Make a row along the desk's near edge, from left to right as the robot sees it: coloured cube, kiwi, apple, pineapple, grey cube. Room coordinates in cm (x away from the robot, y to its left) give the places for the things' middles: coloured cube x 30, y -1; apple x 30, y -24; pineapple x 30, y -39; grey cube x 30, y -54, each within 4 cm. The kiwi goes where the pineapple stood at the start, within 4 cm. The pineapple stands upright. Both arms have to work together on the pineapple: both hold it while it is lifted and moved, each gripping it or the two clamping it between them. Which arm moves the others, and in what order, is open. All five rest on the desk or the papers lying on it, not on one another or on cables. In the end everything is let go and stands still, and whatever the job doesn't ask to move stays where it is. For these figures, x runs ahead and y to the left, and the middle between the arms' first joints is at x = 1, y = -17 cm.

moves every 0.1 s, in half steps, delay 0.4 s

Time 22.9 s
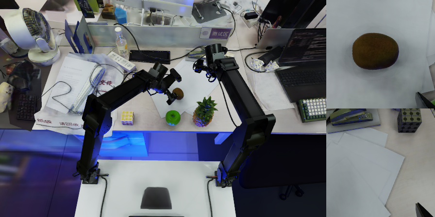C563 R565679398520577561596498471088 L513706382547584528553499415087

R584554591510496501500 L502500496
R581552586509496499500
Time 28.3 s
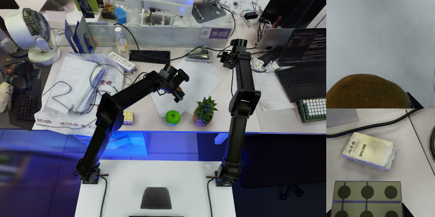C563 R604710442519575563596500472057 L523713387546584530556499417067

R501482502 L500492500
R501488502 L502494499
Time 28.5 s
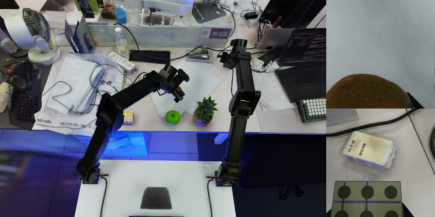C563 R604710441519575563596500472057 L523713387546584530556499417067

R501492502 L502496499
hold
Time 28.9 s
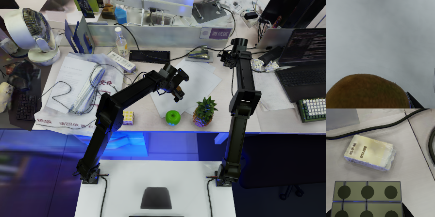C563 R604708442519574564596500472057 L523712387546584530556499417067

R493502466 L473502483
R489498429502492499490 L442504467500504500490
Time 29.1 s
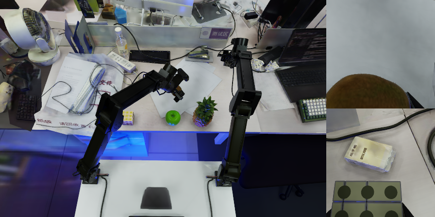C563 R604707442519574565596500472057 L523712387546584530556499417067

R486494401504490500490 L418506454502506499490
R483492381504488500490 L400506444503506498490
R482492375506488499490 L393504441503508498490
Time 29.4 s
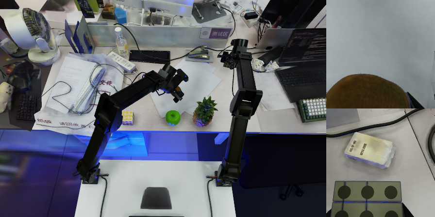C563 R603709438519575564596500472057 L521712384546584529556498417067

R479498370504486500490 L398506441503508498490
R479502370504484500490 L406508443503510498490
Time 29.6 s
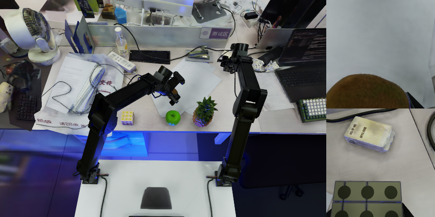C563 R602709427516576563597500475057 L512712379546585527555498416067

R478502368503484498490 L432524458502508499490
R477504366502486499490 L454540472502506499490
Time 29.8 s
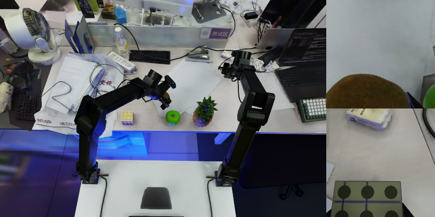C563 R600708414514575565598500479057 L501712373547584527554498416067

R477506366502486499490 L480552486
R476508365500486500490 L495550496
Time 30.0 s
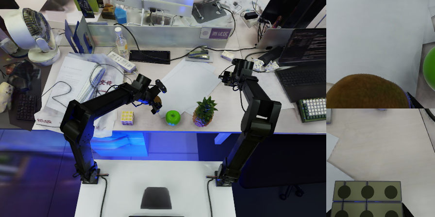C563 R598707400511574566599500483057 L491712367548584527552498414067

R476510369500484500490 L504542502
R475514372498484501490 L503538501
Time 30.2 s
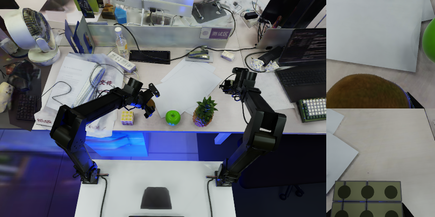C563 R596707386509573567599500487057 L486715364548583526550498414067

R479530400495488503490 L502524499
R480544425495490503490 L500514500
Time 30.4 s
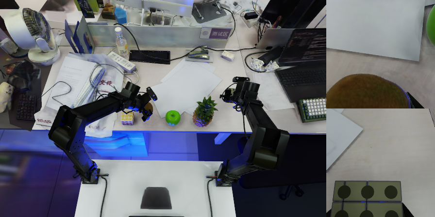C563 R595707376507573568599500490057 L485718363549583527550498413067

R488556461495494503490 L499512498
R492558486497496502490 L501512497
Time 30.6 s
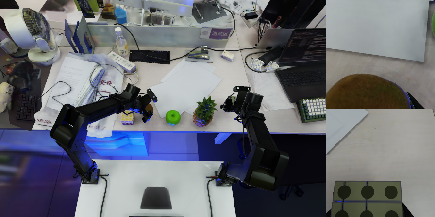C563 R593706363505571570600499494057 L485722363549583527550499413067

R497546502 L501512497
R497536502 L498512497
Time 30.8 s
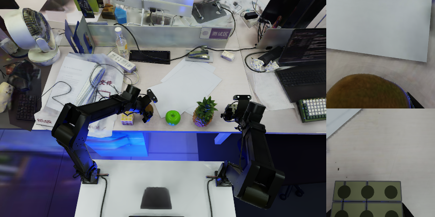C563 R591708354503571570600499497057 L485723363549583527550499413067

R497520502 L498508497
R496512500 L502504499
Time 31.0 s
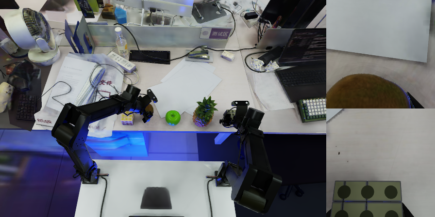C563 R591715351502573569600499498057 L486722363549583527550499413067

R496508500
R496510498
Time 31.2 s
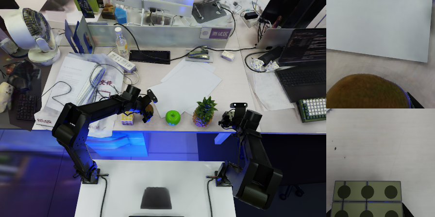C563 R591718351502572569600499498057 L485723363549583527550499413067

R495510496
R494510499
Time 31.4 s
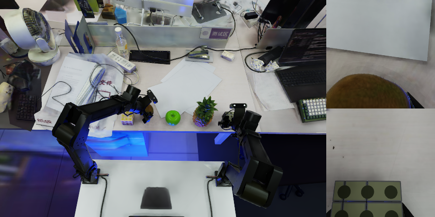C563 R591718351502572569600499498057 L485724363549583527549499413067

R496508498
R498506497
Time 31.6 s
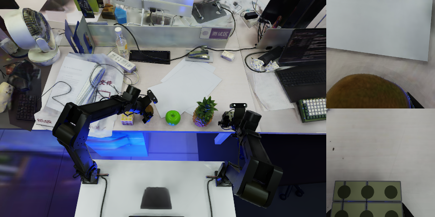C563 R591718351502572570600499498057 L485724363549583526549498413067

R497506495
R497506495
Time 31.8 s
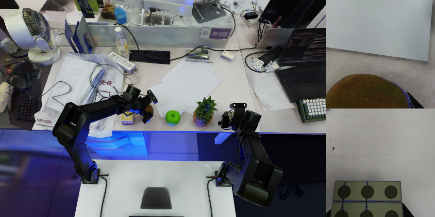C563 R591718351502572570600499499057 L485724363549583526549498413067

R498506497
R498506497
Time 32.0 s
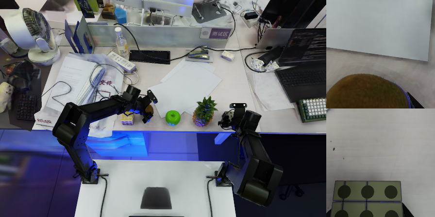C563 R591718351501572570600499499057 L485724363549583526549498413067

R498506497
R498504497
R500504496
R500504496
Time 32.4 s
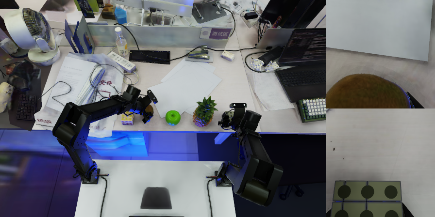C563 R591718352501572570600499499057 L485724363549583526549498413067

R498504497
R500504496498500501532 L499500498500500500523
R500504496498500501532 L499500498500500500523
R499502498498500501526 L500500500500500500518
R504488510506500499507
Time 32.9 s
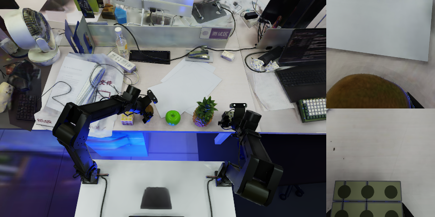C563 R591718352501572570600499499057 L486724363549583526549498413067

R505488511506500499500
R504490510
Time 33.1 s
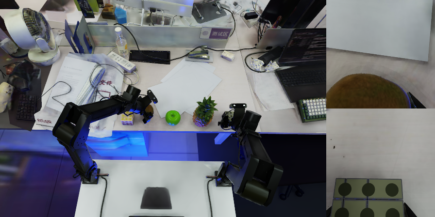C563 R590720350500573568600500499071 L486724363549583526549498413077

R503492505
R502484499 L496488498
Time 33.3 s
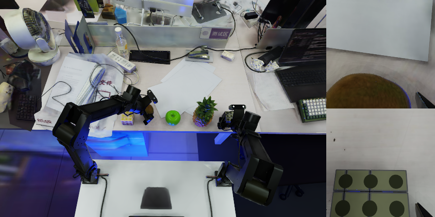C563 R590720350500574567600501499087 L486724363549583526549498413087

R500474493 L492476495
R500454477 L482446490
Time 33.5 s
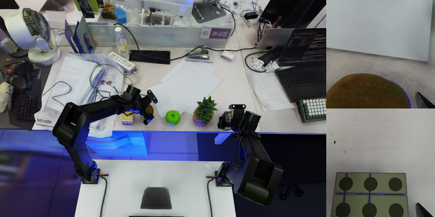C563 R590720350500573568600501499088 L486724363549583526549498413087

R499438463 L477424489
R495430458 L474414485
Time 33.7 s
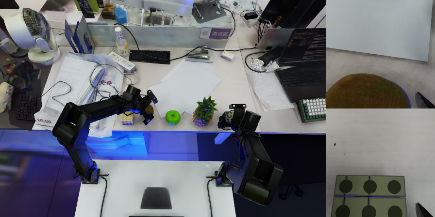C563 R590718351500573569600500499088 L485724363549583526549498413087

R494432456494498501500 L474418481
R494454464492500502500 L477440481
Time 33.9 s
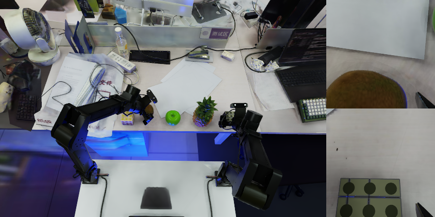C563 R590715350501572570600500499088 L485721362549583526549498413087

R493472474495500503500 L483460484
R494494483495500503500 L491482489
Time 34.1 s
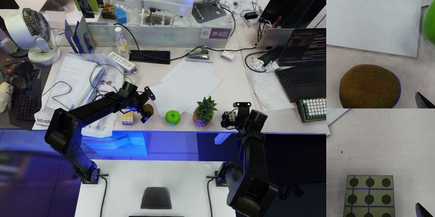C563 R591705347501571571600499499088 L482711362550582528550499413087

R498500492 L497492495
R498502497
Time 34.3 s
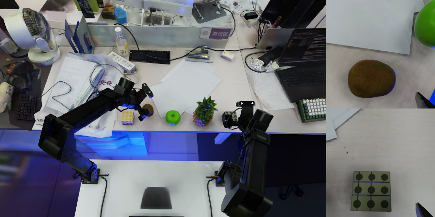C563 R591699344502571570600499499088 L480704360550582528550499413087

hold
hold
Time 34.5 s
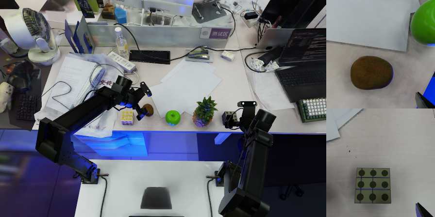C563 R590698342501572570600500499088 L479702359549583527550498413087

hold
hold
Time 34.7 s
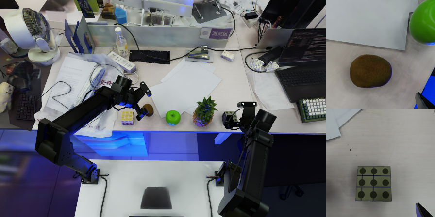C563 R590698342501572569600500499088 L479702359549583526550498413087

hold
hold
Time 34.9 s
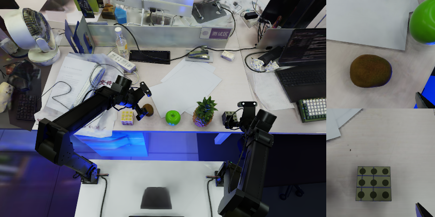C563 R590698342501572569600500499088 L479702359549583526549498413087

hold
hold
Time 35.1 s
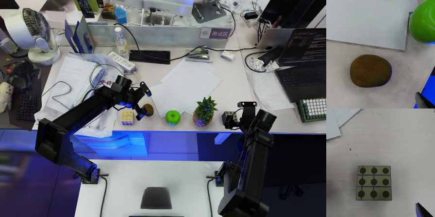C563 R590698342501572569600500499088 L479702359549583526549498413087

hold
hold
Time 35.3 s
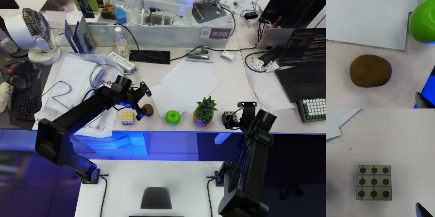C563 R590698342501573569600500499088 L479702359549583526549498413087

hold
hold
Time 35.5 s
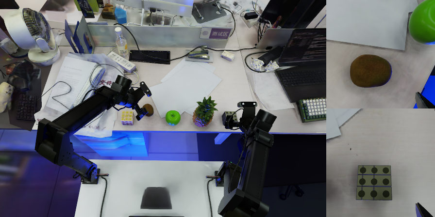C563 R590698342501573569600500499088 L479701359549583526549498413087

hold
hold
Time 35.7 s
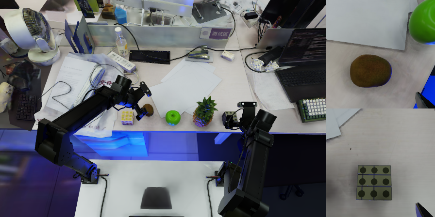C563 R590698342501573569600500499088 L479701359549583526549498413087

hold
hold
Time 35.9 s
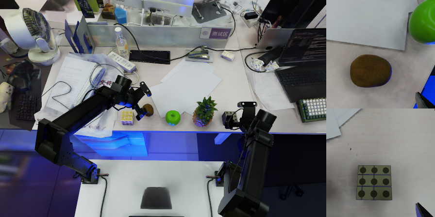C563 R590698342501573569600500499088 L479701359549583526549498413087

hold
hold
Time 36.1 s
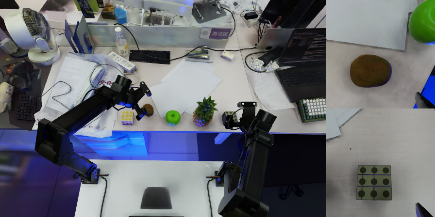C563 R590698342501573569600500499088 L479701359549583526549498413087

hold
hold
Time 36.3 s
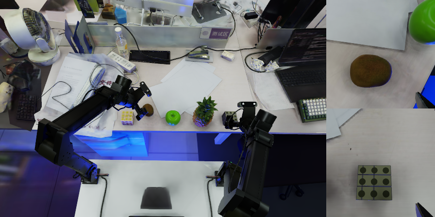C563 R590698342501573569600500499088 L479701359549583526549498413087

done
